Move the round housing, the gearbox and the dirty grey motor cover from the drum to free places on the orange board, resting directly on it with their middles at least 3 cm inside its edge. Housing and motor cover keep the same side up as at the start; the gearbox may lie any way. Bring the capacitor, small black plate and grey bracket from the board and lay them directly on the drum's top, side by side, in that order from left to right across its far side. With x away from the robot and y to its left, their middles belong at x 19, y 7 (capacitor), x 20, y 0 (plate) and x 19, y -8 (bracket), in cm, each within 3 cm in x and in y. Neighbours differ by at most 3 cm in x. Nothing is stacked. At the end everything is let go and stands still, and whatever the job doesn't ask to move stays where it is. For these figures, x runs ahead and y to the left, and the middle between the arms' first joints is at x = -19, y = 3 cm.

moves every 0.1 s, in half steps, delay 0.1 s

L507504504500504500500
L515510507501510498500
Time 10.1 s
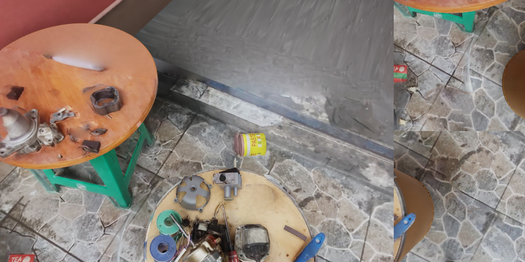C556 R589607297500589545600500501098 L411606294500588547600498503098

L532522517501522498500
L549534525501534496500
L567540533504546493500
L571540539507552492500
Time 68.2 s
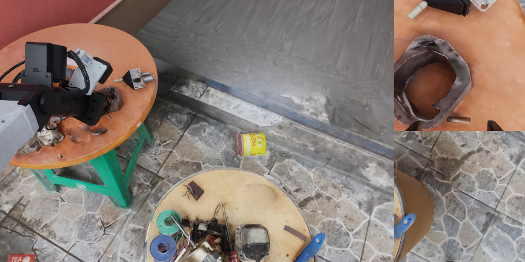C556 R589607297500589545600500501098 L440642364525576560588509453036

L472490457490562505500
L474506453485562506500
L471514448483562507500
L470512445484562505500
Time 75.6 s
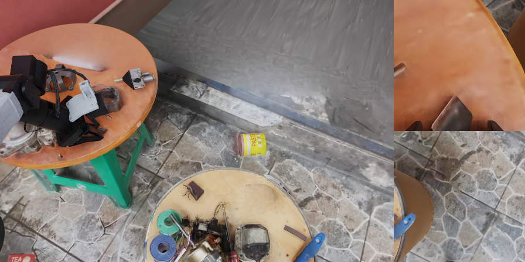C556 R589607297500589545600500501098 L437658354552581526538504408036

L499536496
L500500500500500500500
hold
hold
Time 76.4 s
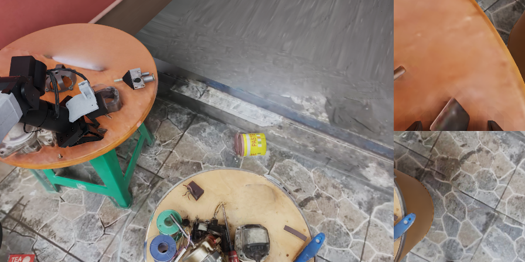C556 R589607297500589545600500501098 L437658354553581526538505408036

L499506502
L501510498
L499518496
L498522493
L498522493500500500487
L498518493500500500487
L497518495499500502469
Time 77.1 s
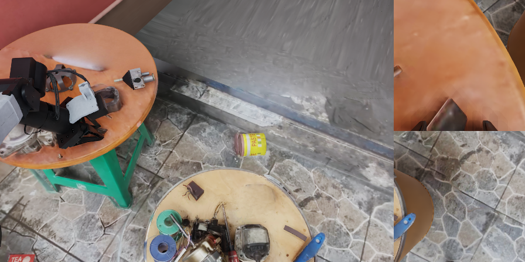C556 R589607297500589545600500501098 L438658353554580526538505408028

L496518499499498502476
L494518498499498502481
L495518496499498502481
L495518496499498504481
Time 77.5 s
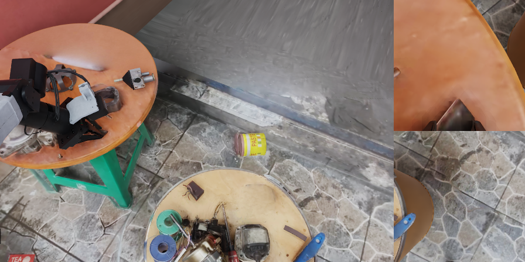C556 R589607297500589545600500501098 L438658353554580527538505408020

L495518496
L495518496
L495518496
L495518496
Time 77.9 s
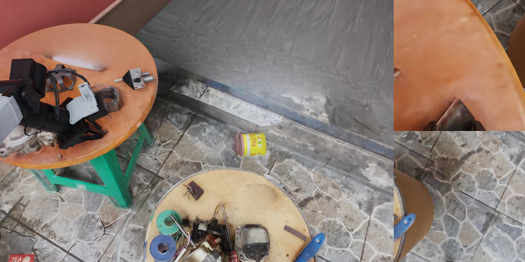C556 R589607297500589545600500501098 L438658353554580527538506408020

L495518496
L495518496
L497492497
L496468499497500501490
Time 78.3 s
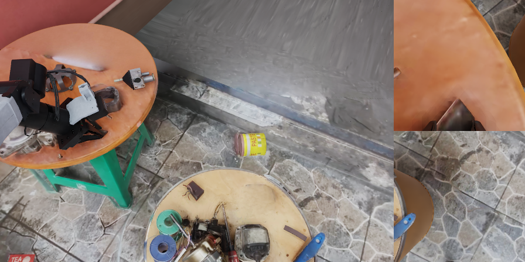C556 R589607297500589545600500501098 L438658353554580528538506408020

L505432497497498501490
L513400500500496500490
L541422484497486501490
L566454467491478501490
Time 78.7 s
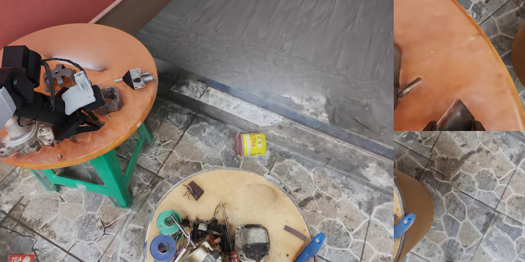C556 R589607297500589545600500501098 L438649354553580530539508408020

L577478460489474501490
L579486474495470503490
L570492488499466502490
L566498491501462504490
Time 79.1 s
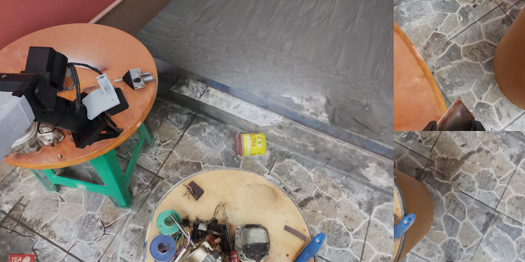C556 R589607297500589545600500501098 L452647346549583528546502411020

L570496494501460503490
L571496495503458503490
L571494495503458503490
L571492496503458503490
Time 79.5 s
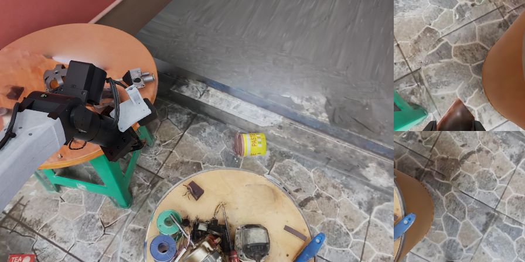C556 R589607297500589545600500501098 L466650340542585530558500418020

L569492496503456503490
L568494493503456503490
L566496491503456503490
L568496491504456501490
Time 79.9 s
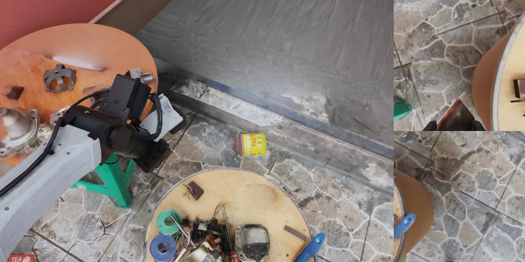C556 R589607297500589545600500501098 L479652335534588534569501428020

L568498491504456501490
L568502491501456503490
L570506492501456503490
L571512496499456504490
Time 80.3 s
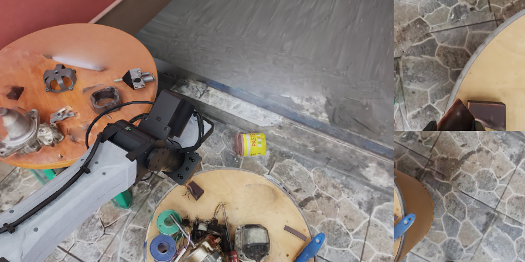C556 R589607297500589545600500501098 L493652330528588538579501439020

L568524491496456505490
L565532488494454506490
L561534487493454508490
L546552494495454509490
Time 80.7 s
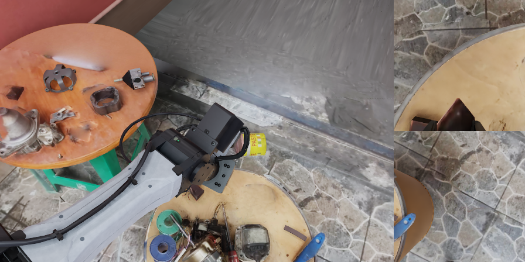C556 R589607297500589545600500501098 L507654326521589540588501452020

L529568501495454509490
L509574505494456511490
L497568514497464509490
L494554517500472506490
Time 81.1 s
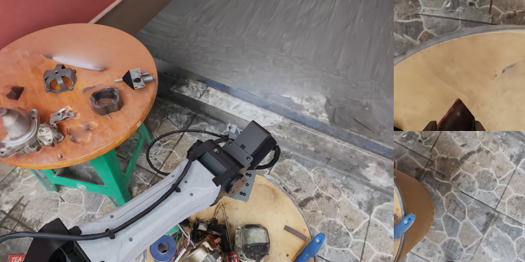C556 R589607297500589545600500501098 L514665324510592538595502470020

L492542518503478505490
L494538519503482505490
L496536518504486506490
L498530518505490504490
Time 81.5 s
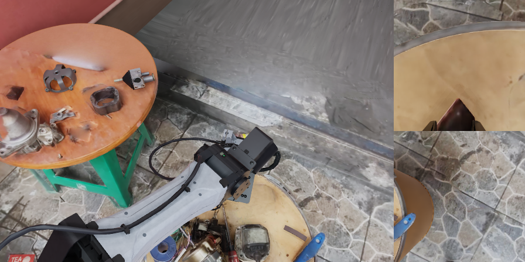C556 R589607297500589545600500501098 L513669324506593537597503477020

L500524519505492504490
L501524517506494502490
L499532516505494504490
L499536516505494504490
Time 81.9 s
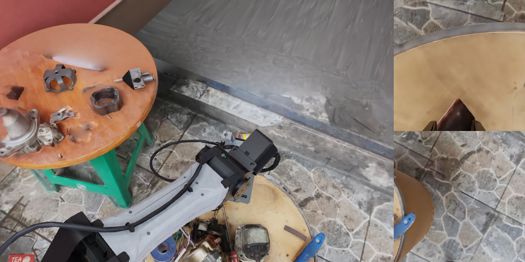C556 R589607297500589545600500501098 L513670325506592538598502478020

L496538513503494505490
L492538510502496507490
L490532509502496507490
L490528509502496507490
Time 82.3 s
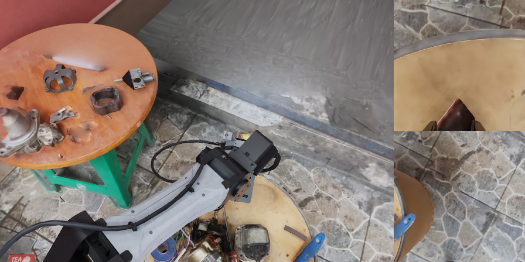C556 R589607297500589545600500501098 L514672326507592539598501479020

L490526509502496507490
L490526509502496507490
L490526509502496507490
L490526509502496507490
L490526509502496507490
L490526509502496507490
L491522508502496507490
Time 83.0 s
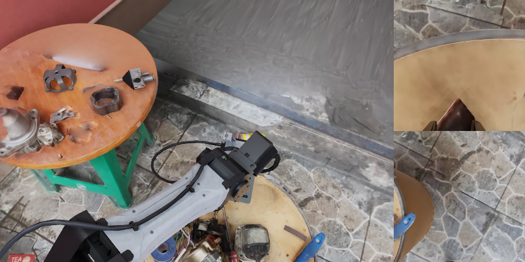C556 R589607297500589545600500501098 L514673326506592539598502479020

L494514506
L496502505
L499498504
hold
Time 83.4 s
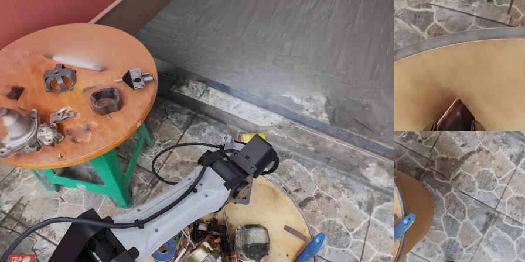C556 R589607297500589545600500501098 L513675326504592539598505480020

hold
L499500502500498500517
L499500502500498500517
L499500502500498500515
hold
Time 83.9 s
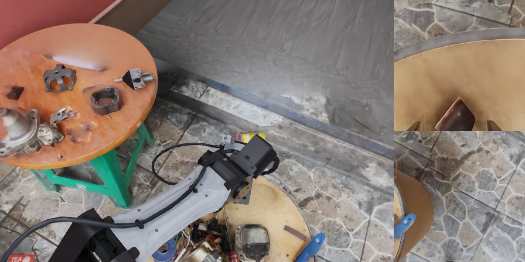C556 R589607297500589545600500501098 L513675326503592539598505480035

hold
hold
L500472500
L499446496
L504410482501502503500
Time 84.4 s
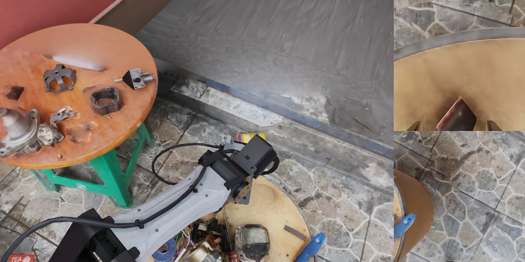C556 R589607297500589545600500501098 L513675326503592539598505481035

L509384467501506503500
L522372436501512509500
L531368407500518513500
L531384396499520515500
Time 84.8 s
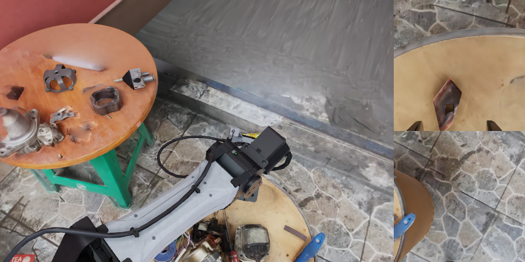C556 R589607297500589545600500501098 L516664323502592539597508478035

L524406396499518516500
L511428405498514518500
L496444437500506513500
L500464439500506513500
